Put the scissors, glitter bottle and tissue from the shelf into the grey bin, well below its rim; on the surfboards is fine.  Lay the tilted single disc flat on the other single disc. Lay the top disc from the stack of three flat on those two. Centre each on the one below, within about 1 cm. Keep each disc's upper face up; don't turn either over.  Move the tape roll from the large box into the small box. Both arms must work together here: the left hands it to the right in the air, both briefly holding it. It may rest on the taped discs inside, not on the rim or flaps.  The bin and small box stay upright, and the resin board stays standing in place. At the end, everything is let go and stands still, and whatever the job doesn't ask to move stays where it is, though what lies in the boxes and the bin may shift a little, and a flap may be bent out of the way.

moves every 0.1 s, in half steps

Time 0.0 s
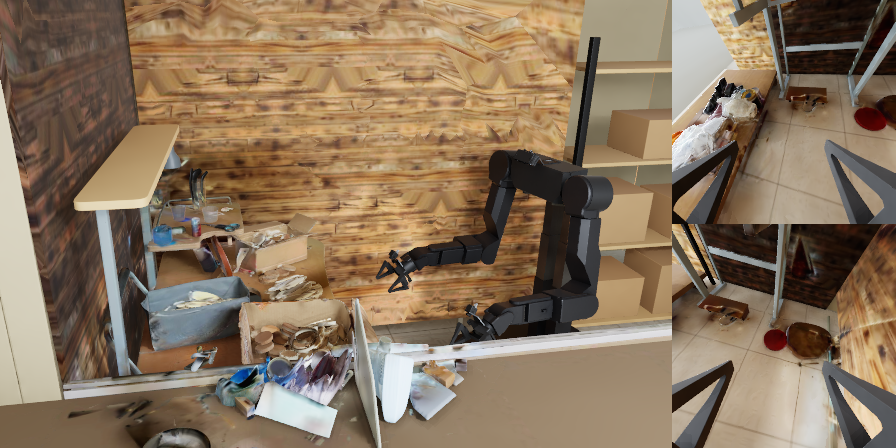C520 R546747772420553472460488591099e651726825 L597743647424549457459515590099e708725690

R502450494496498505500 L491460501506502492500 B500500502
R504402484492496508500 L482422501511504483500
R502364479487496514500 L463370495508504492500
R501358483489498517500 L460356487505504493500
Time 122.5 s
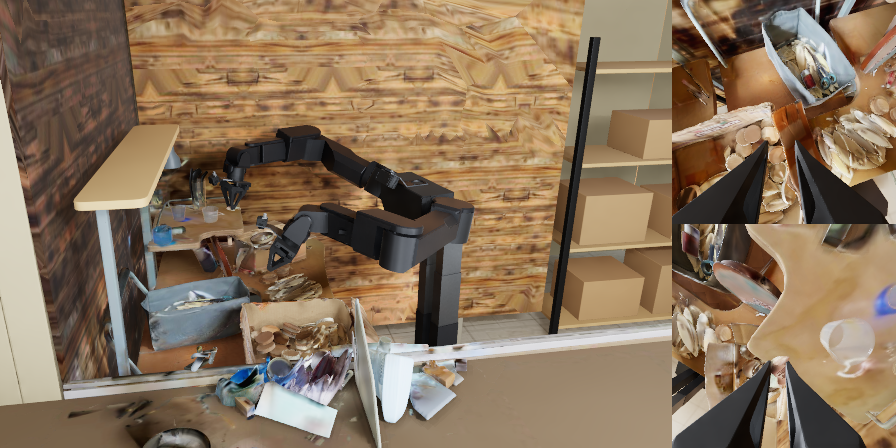C520 R411656730483597483426499568016e477603792 L457661622443582507512500599030e542615570

R510492435497512503490
R516492416498506499490
R516494437
R509496443499502502490
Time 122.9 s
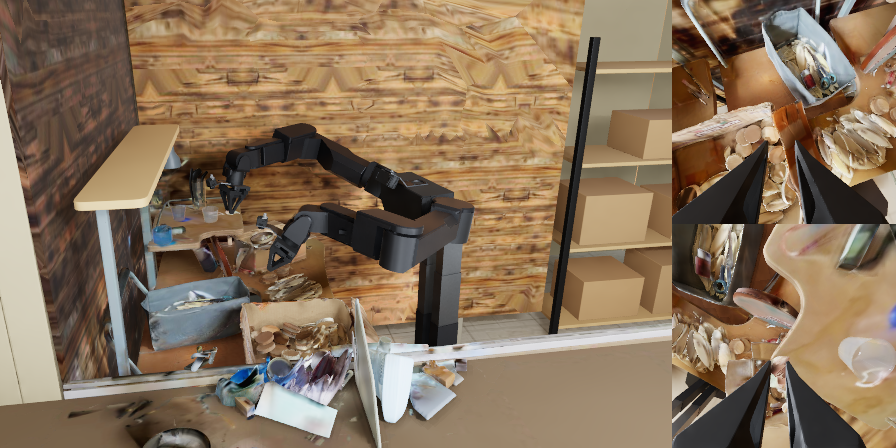C520 R412655719481597483431499573016e473600785 L457661622443582507512500599030e542615570

R505496437497510501490
R510498415498506499490
R510496435
R508496445500504500490
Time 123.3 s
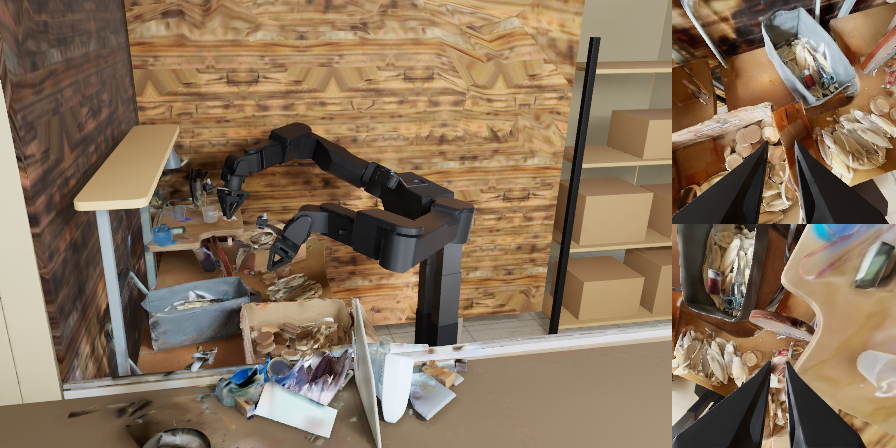C520 R412656707480597484436499577016e469598775 L457661622443582507512500599030e542615570

R503494438498510499490
R506496415498506499490
R502492440
R500492450497508501490
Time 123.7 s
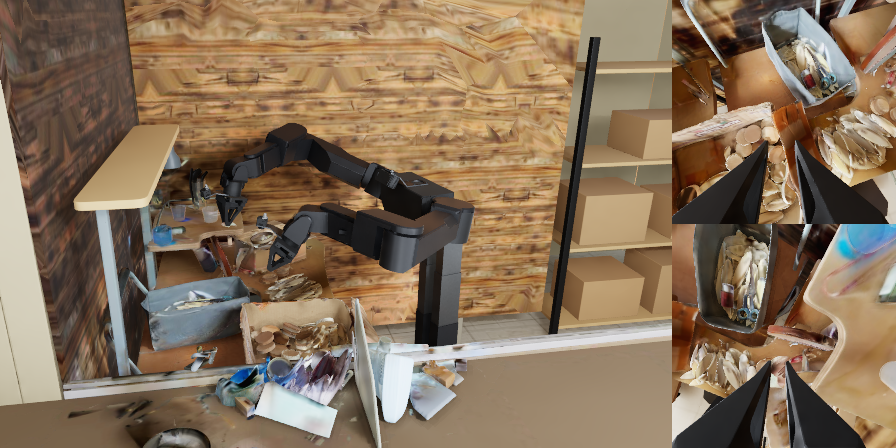C520 R414657695479597486438499579016e466597766 L457661622443582507512500599030e542615570

R494492443497514501490
R500494419497510501490
R504492441
R498494449498506499490
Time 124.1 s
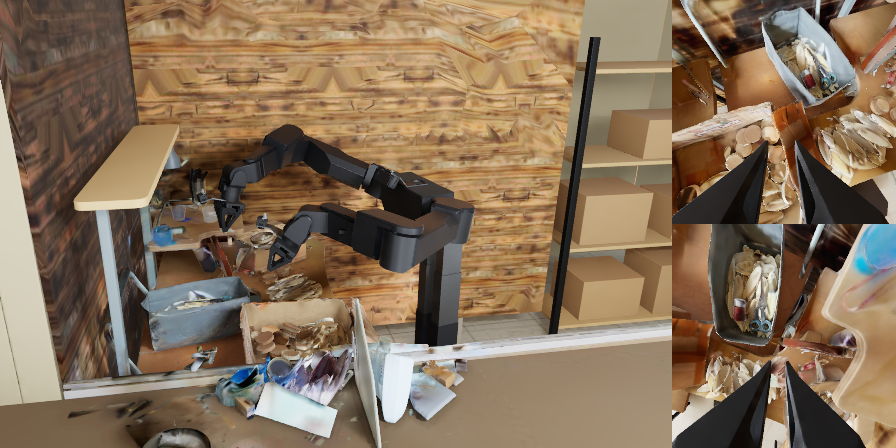C520 R414657683478597487444499583016e463596755 L457661622443582507512500599030e542615570

R491494444498514499490
R495498420497512501490e487512425
R504494441e490512452
R494504452496506500490
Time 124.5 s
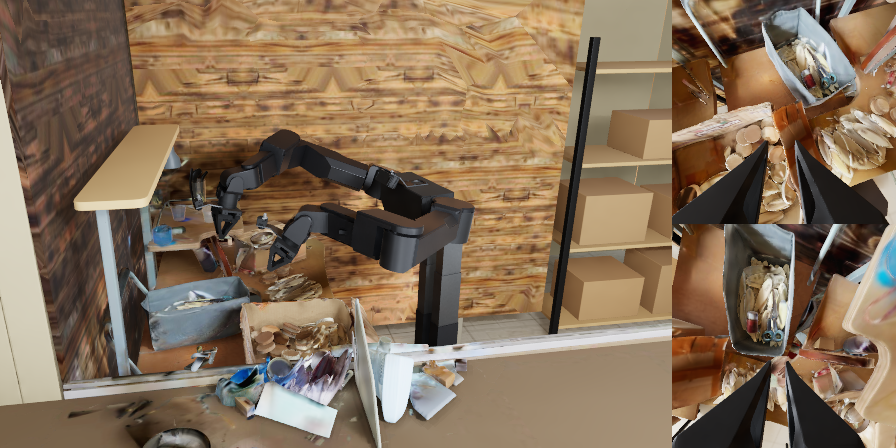C520 R413659671476596488451499587015e461599742 L457661622443582507512500599030e542615570

R484514450498510499490
R484522430498510499490
R493514449
R486520466
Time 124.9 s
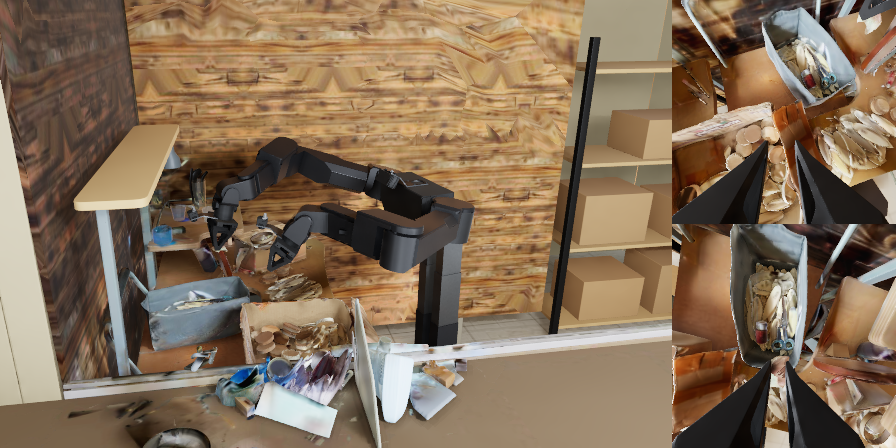C520 R412664661476597489454498589015e460602731 L457661622443582507512500599030e542615570

R477530468497506501490
R475550457498506499490
R488534467e493536465
R481530479e493536475
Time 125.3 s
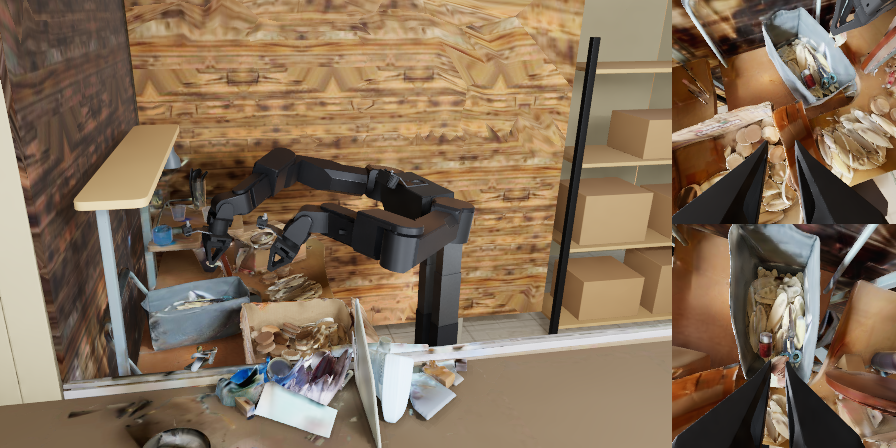C520 R408673655475596490456498590015e458609723 L457661622443582507512500599030e542615570

R475536478
R470554474
R483538479
R481534483
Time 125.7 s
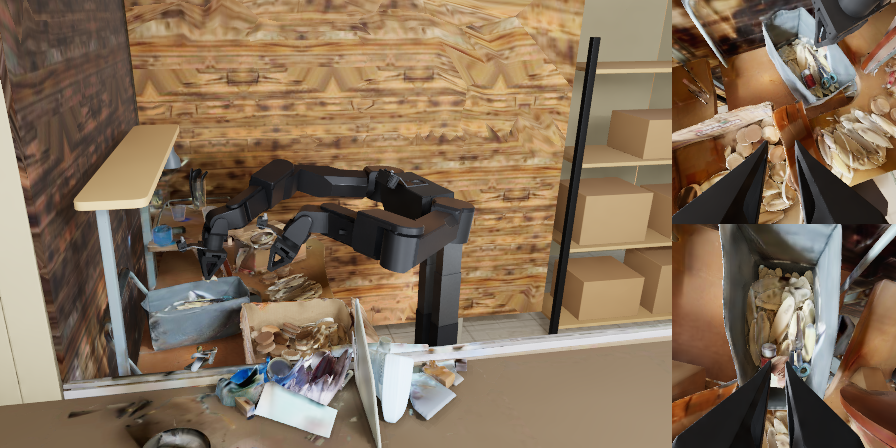C520 R405683650477597489456500590015e457618716 L457661622443582507512500599030e542615570

R470538483
R470558478
R483544484
R485532494
